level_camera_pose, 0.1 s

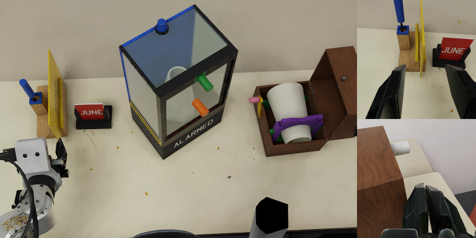R 407 726 369, 20 24 95, 98 1 -21, 1. L -241 746 310, -13 41 90, 99 -1 14, 40. Camera 875, 1 90 44, 100 -1 0
R602681342520524595598501479001 L440686328487541590599499514040

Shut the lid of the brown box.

R603682342521525595598500478001 L440686328487541590599500514040
